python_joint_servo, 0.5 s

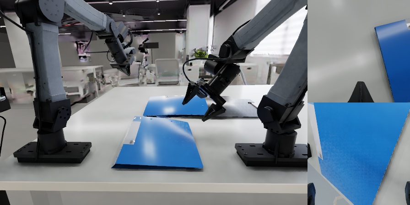R joints 25 74 37 -42 -40 19, 153 -118 92, -13 65 -74, 13 -73 -67, 97. L joints -20 93 77 -35 -1 -2, 417 168 196, 60 -19 -78, -30 -95 0, 0. Camera -414 -10 284, 96 6 -28, 6 -100 -2
right.servo_j([0.442, 1.286, 0.654, -0.730, -0.704, 0.334])
right.gripper.move(0.097)
left.servo_j([-0.342, 1.632, 1.353, -0.613, -0.021, -0.027])
left.gripper.move(0.000)

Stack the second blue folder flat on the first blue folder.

right.servo_j([0.376, 1.235, 0.674, -0.739, -0.691, 0.431])
right.gripper.move(0.098)
